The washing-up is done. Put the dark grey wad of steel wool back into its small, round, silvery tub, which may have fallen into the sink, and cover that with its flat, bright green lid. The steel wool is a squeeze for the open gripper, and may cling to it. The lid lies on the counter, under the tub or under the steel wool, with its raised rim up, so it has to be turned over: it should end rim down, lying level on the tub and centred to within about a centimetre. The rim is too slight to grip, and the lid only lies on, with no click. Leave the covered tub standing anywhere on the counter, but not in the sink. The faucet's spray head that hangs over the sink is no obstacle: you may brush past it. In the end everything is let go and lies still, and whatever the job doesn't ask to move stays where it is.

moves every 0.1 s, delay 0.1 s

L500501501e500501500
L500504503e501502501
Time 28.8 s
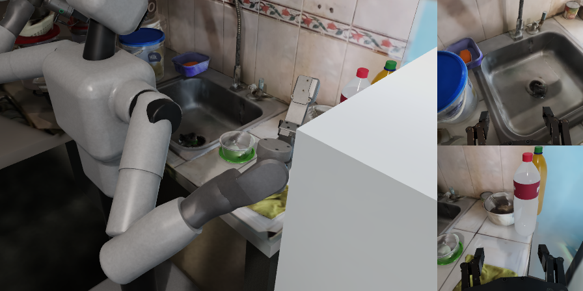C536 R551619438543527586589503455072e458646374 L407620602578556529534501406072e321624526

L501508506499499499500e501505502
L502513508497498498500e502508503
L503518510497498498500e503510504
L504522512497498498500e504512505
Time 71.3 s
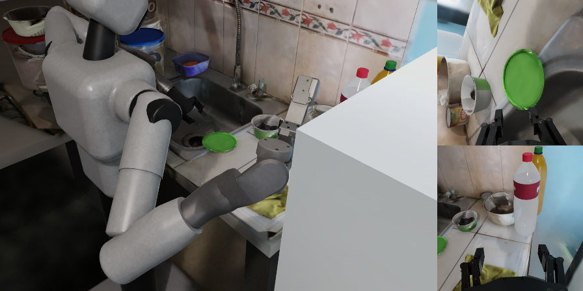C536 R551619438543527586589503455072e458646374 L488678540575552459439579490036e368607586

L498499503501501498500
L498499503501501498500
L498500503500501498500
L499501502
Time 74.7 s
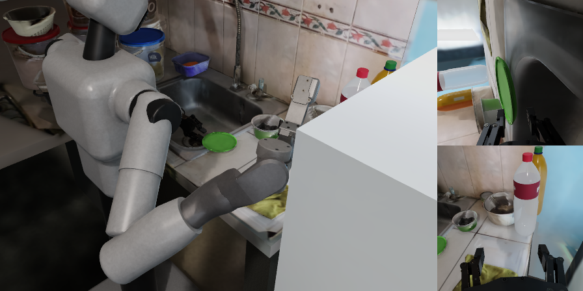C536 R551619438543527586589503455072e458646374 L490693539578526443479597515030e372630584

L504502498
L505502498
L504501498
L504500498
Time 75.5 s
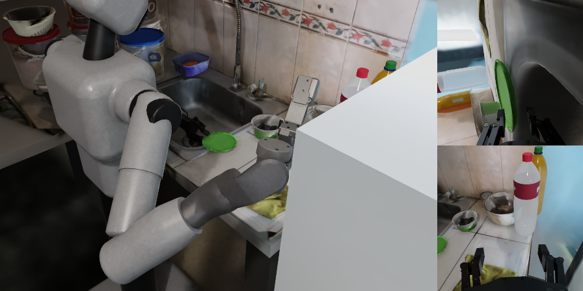C536 R551619438543527586589503455072e458646374 L492694537578526443479597515030e375631584

L503500499
L503500499
L503501499
L503501499
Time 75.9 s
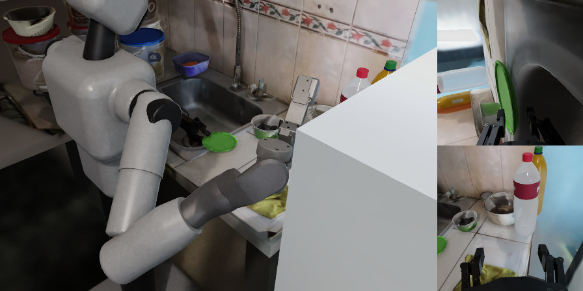C536 R551619438543527586589503455072e458646374 L493694536578526443479597515030e376632584

L503501499
L503501499
L503501498
L502500499
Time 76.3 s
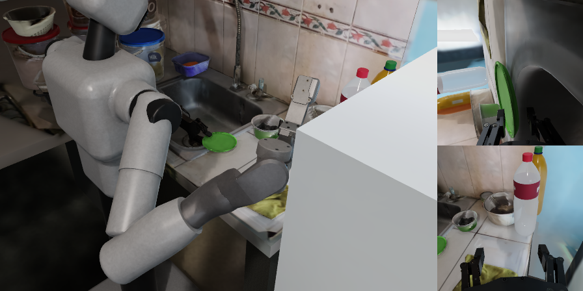C536 R551619438543527586589503455072e458646374 L494694535578526443479597515030e377632585

hold
hold
hold
L501500501500500500470
L501500501500500500470
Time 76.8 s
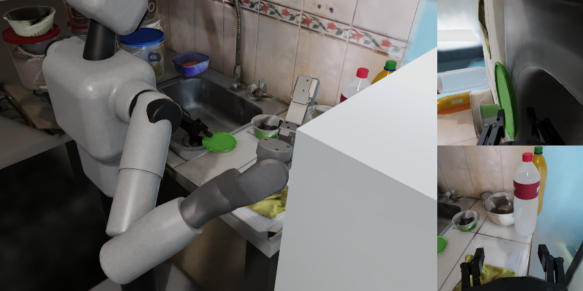C536 R551619438543527586589503455072e458646374 L495695535578526443479597515024e377632585

L500500500500500500483
L499501500500500500495
L499501500500500500495
L499502500500500500495
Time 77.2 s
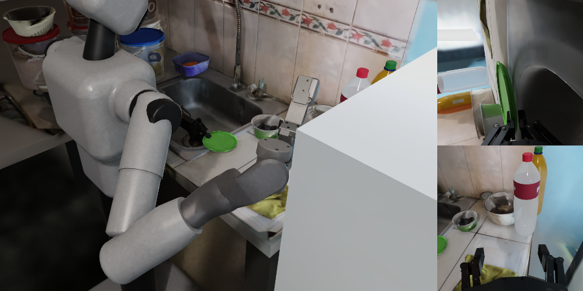C536 R551619438543527586589503455072e458646374 L495694535578526443479597515006e377632585

L498496501
L496490503
L495481504497498502495
L496475505493496504495
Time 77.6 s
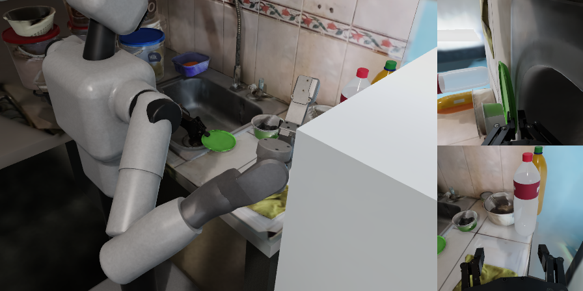C536 R551619438543527586589503455072e458646374 L494692536578526443478597514005e375631585

L497477503489494506496
L499480502487493508497
L499482500486493508497
L500481501486493508497
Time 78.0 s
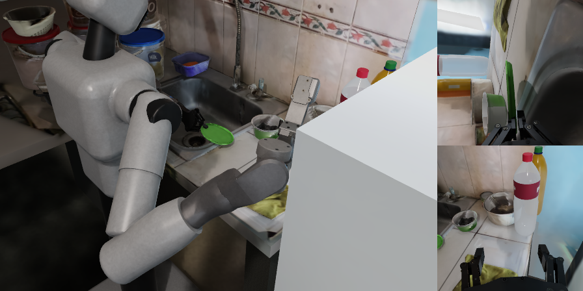C536 R551619438543527586589503455072e458646374 L493684537580526446466594495004e370627584

L499482501486493508497
L500481502486492508497
L500482502485492508497
L500482501486493507497
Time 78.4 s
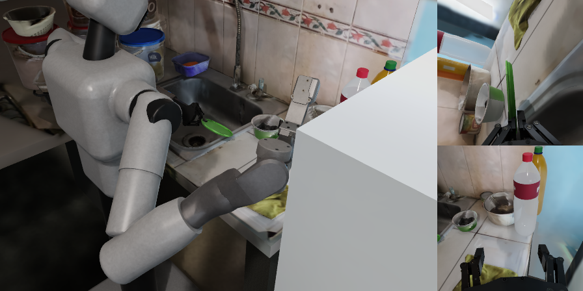C536 R551619438543527586589503455072e458646374 L492678537582526450455584470004e367624584

L503484503486492506497
L506484504485491505497
L507485505484491504497
L507485505485491503498
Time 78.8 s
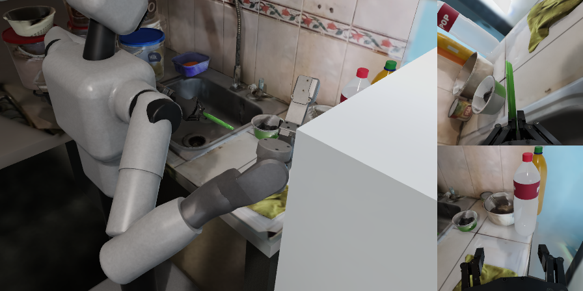C536 R551619438543527586589503455072e458646374 L493673539586524454452570446003e364623583

L507487505485491504498
L507487505484491504497
L507486505484491504498
L507486505485490504498
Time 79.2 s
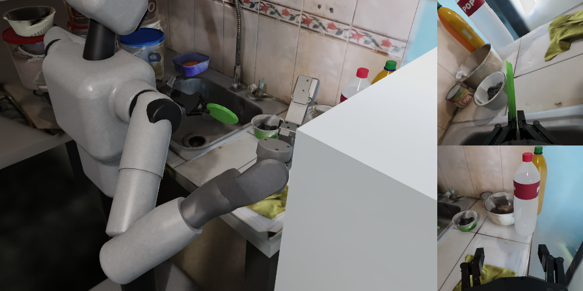C536 R551619438543527586589503455072e458646374 L496668541590520461457551426003e364623583

L507486505485490503498
L507487505484491503498
L504492503491495502498
L502495500
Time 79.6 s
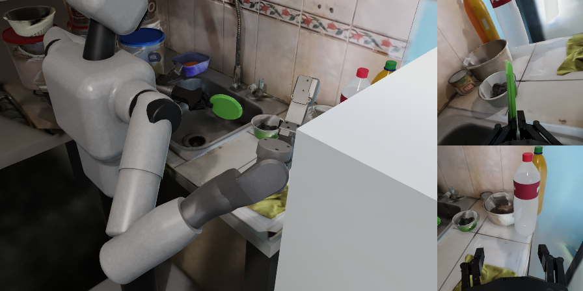C536 R551619438543527586589503455072e458646374 L499664543593518469465531412003e364623583

L501497500
L501497501
L501497501
L501497500
L501498500
hold
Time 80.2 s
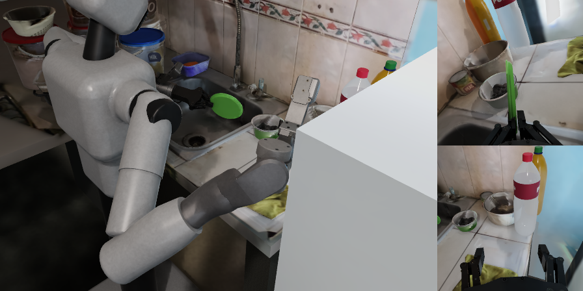C536 R551619438543527586589503455072e458646374 L499663543594518469465530411004e364623583

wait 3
L501500499e501501500
L504499497495500500497e504504501
L508498493490499500497e508509501
L513497490486499499497e512514501
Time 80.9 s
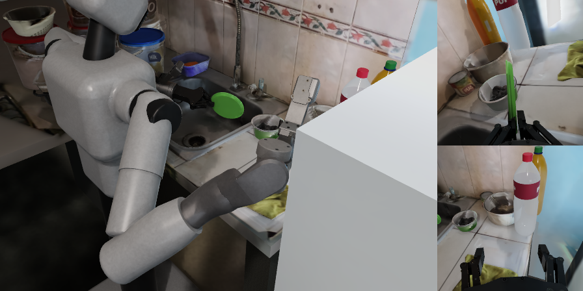C536 R551619438543527586589503455072e458646374 L500663542594516469466526409004e365624583

L517495487481498499497e515519501
L519495487477497500497e517523499
L521493487473496500497e518526497
L523494490470495500498e519530494
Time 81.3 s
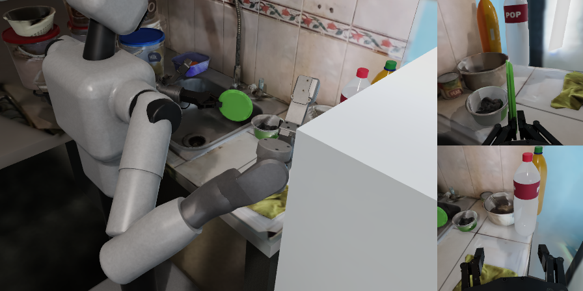C536 R551619438543527586589503455072e458646374 L508660537595506470470497405003e372632583

L525495492468494501498e519533491
L525497496466493501498e518536487
L524499499465492501498e517537483
L523505503464491503498e515537479
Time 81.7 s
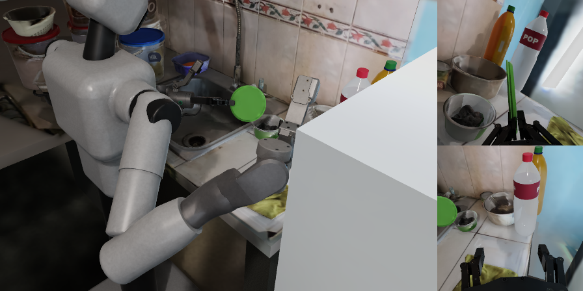C536 R551619438543527586589503455072e458646374 L518657535598495479479451415003e379645579

L521509506463491503498e513536476
L518513508464490503498e511534473
L515518509466490505498e509531472
L513521508467491505498e507528472
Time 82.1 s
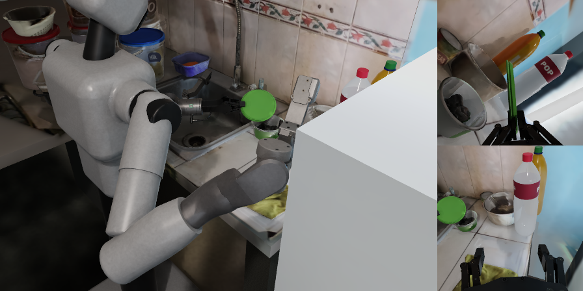C536 R551619438543527586589503455072e458646374 L526661537600494496493413451003e385659569

L510522509470491504498e505524473
L507522507475492504498e503520475
L504520505480493504498e502515479
L502516504485495503497e501511484
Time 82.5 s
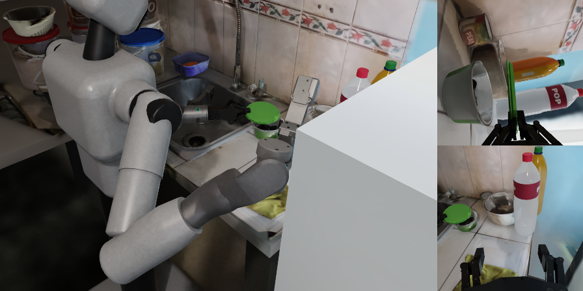C536 R551619438543527586589503455072e458646374 L530670540600502509503401489003e387668559

L501511502491497502497e500506490
L500505501496499501497e500502496
hold
hold
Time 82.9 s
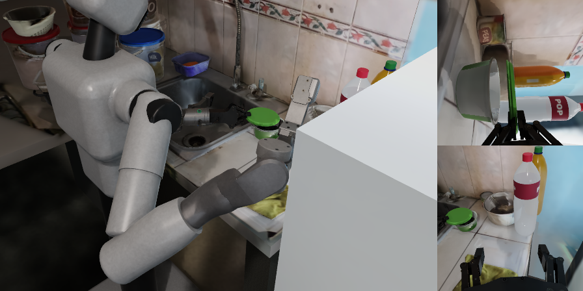C536 R551619438543527586589503455072e458646374 L531673541599505512505400501004e387671556

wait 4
L500503501
L500506501
L500507501
L500506500
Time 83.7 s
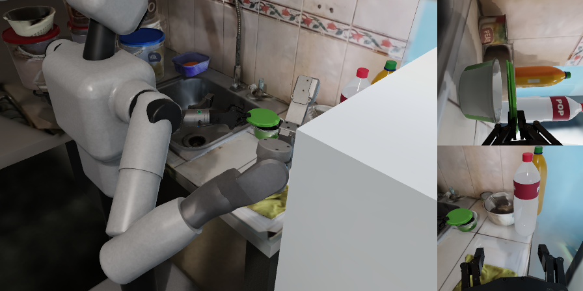C536 R551619438543527586589503455072e458646374 L531674541599505512505400501004e387671555

L500505500
L500505499
L500505499
L500505498
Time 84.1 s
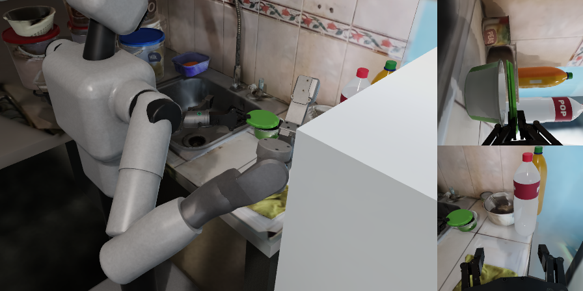C536 R551619438543527586589503455072e458646374 L531676542599505512505400501004e386671555

L500504498
L501504498
L501503498
L500503498
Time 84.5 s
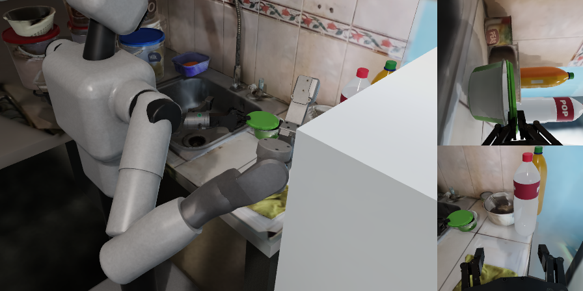C536 R551619438543527586589503455072e458646374 L531678542599505512505400501004e386671555

L500503498
L500504498
L500504498
L500504498
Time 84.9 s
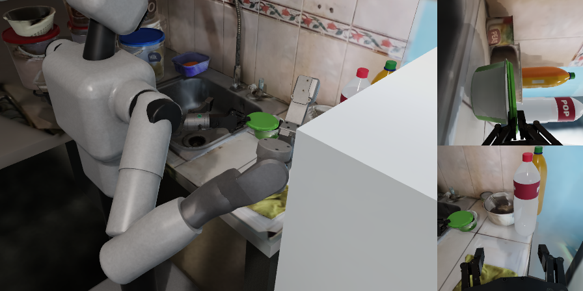C536 R551619438543527586589503455072e458646374 L531679542599505512505400501004e386671554

L500505498
L501505498
L501503498
hold
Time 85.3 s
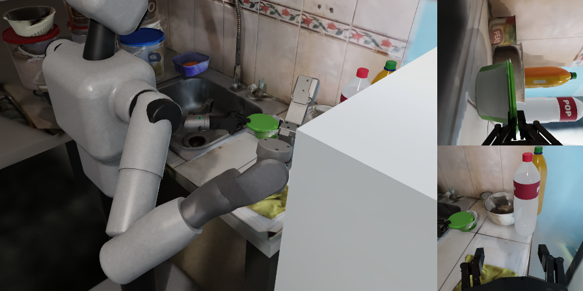C536 R551619438543527586589503455072e458646374 L531680542599505512505400501004e386671554

hold
hold
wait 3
L500500500500500500515
L500500500500500500515
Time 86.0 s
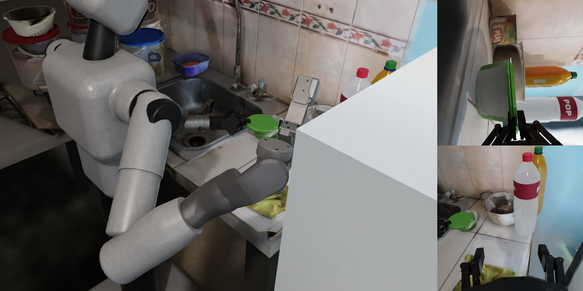C536 R551619438543527586589503455072e458646374 L531680542599505512505400501005e387671554

L500500500500500500512
hold
hold
hold
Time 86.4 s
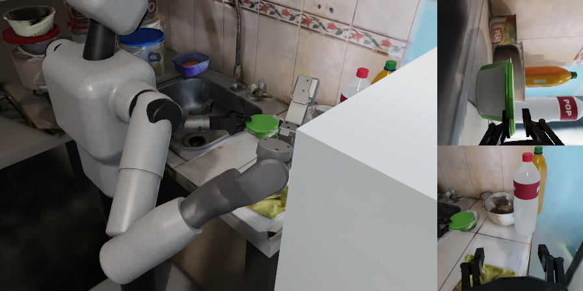C536 R551619438543527586589503455072e458646374 L531680542599505512505400501018e386671554

hold
L494501499
L488503499
L490504500
L490502499
L488500499
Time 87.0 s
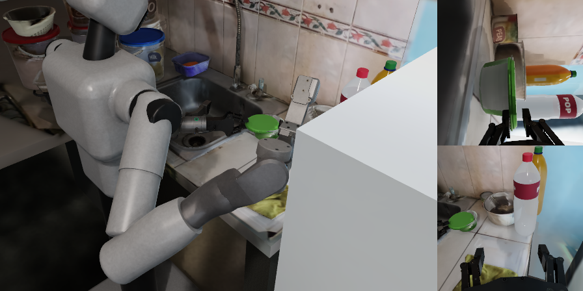C536 R551619438543527586589503455072e458646374 L528681541599505512505400501018e384671554

L488501499
L493498500
L497495500
L499493501
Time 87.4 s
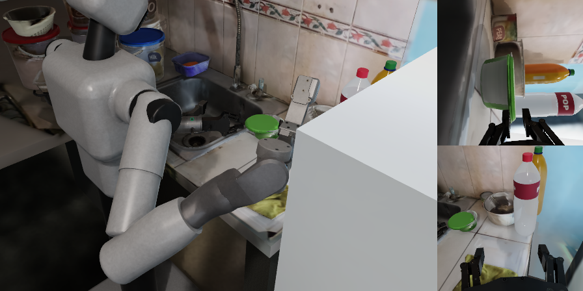C536 R551619438543527586589503455072e458646374 L524680540599505512505400502018e381670554

L500492502
L503494503
L506497504
L507499503
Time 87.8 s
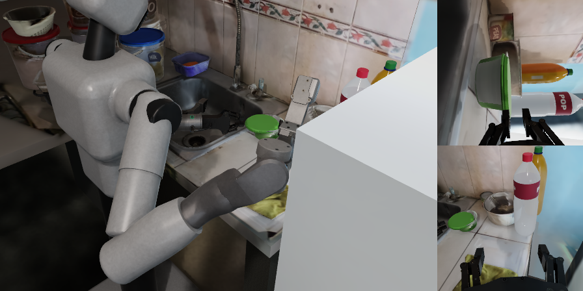C536 R551619438543527586589503455072e458646374 L525678540599506512505400501018e381670555

L506499502
L504499502
L504499502
L504499502
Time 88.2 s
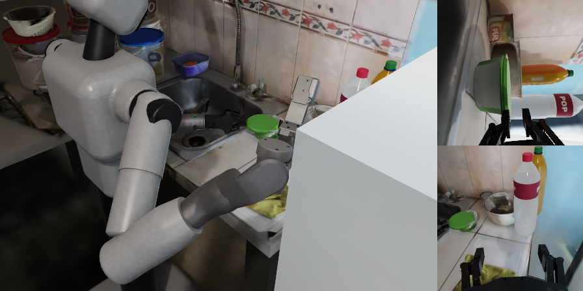C536 R551619438543527586589503455072e458646374 L527678541599505512505400501018e383671555

L504499502
L504499502
L504499502
L504499502
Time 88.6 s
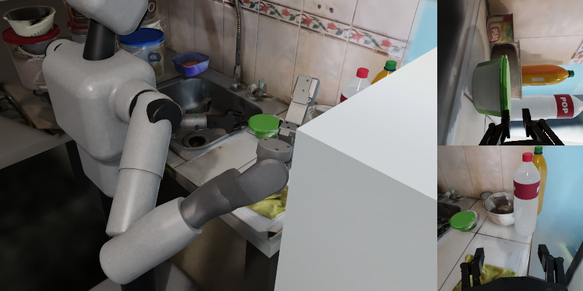C536 R551619438543527586589503455072e458646374 L529678541599505512505400501018e384671555

L504500502
L502500501
L502499501
L503499501
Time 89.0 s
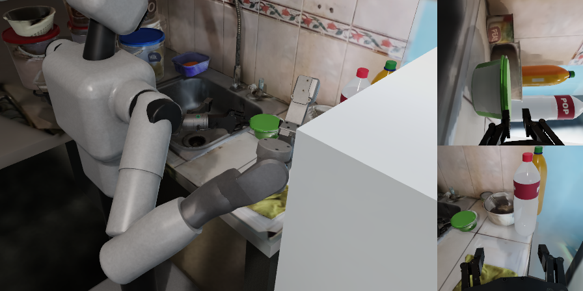C536 R551619438543527586589503455072e458646374 L530678541599506512505400501018e386671554

L504499502
L504500502
L504500502
L503499501
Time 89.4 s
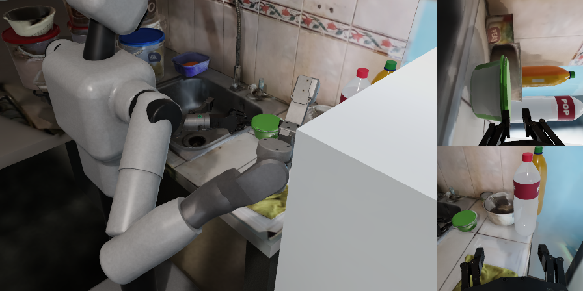C536 R551619438543527586589503455072e458646374 L531678541599505512505400501018e387671554

L503499501
L502499501
hold
hold
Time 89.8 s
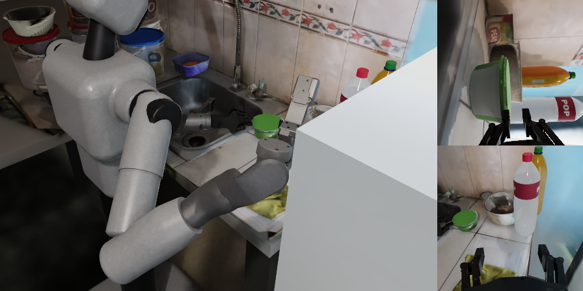C536 R551619438543527586589503455072e458646374 L532678541599505512505400501018e387671554

hold
L494495500501500500540
L488491499501500500540
L479483499500500500540
L474477498500499500522
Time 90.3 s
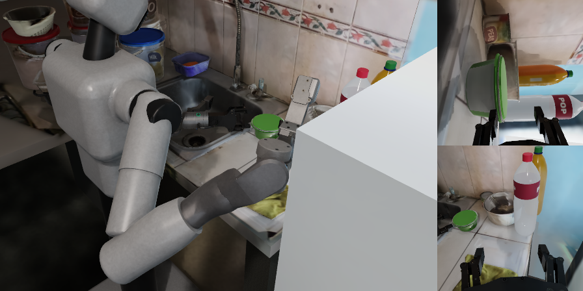C536 R551619438543527586589503455072e458646374 L529675541599505512505400501056e385670556

L471467498500499499511
L469460496
L471459497
L474461497
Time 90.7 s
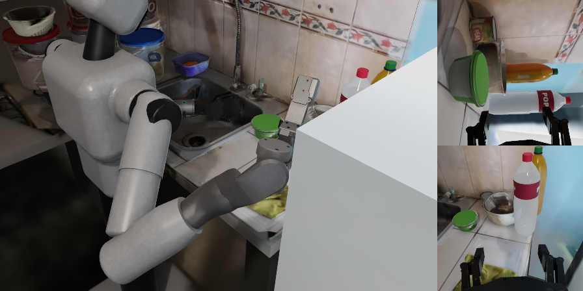C536 R551619438543527586589503455072e458646374 L517662540599505512505400501072e376666559

L485477499
L495492500
hold
hold
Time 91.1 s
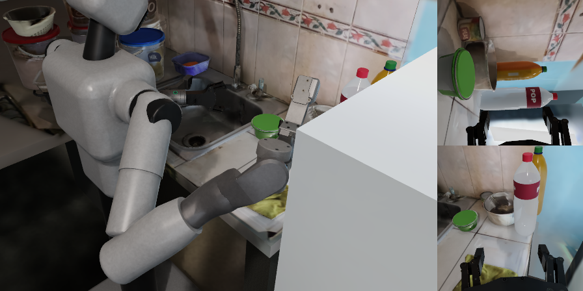C536 R551619438543527586589503455072e458646374 L512654539599505512505400501072e373663561

hold
hold
hold
hold
hold
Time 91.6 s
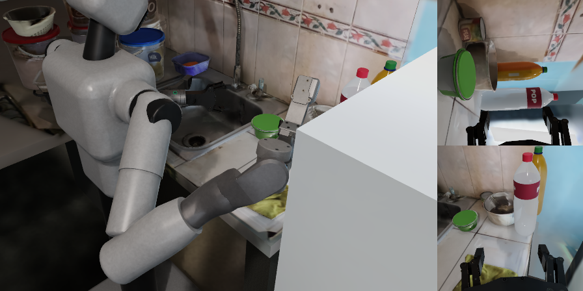C536 R551619438543527586589503455072e458646374 L512654539599505512505400501072e372663561

hold
hold
hold
hold
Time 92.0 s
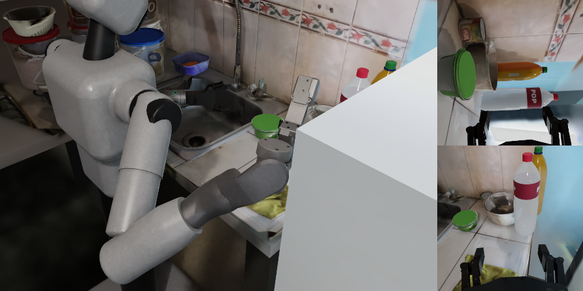C536 R551619438543527586589503455072e458646374 L512654539599505512505400501072e372663561

hold
hold
hold
hold
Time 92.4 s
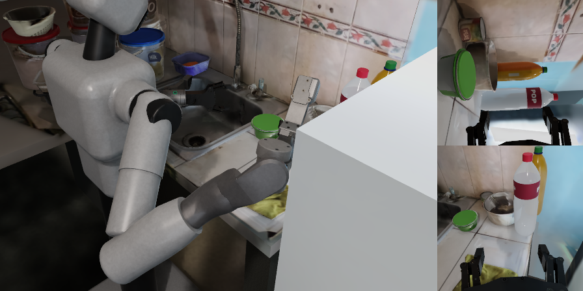C536 R551619438543527586589503455072e458646374 L512654539599505512505400501072e372663561

done
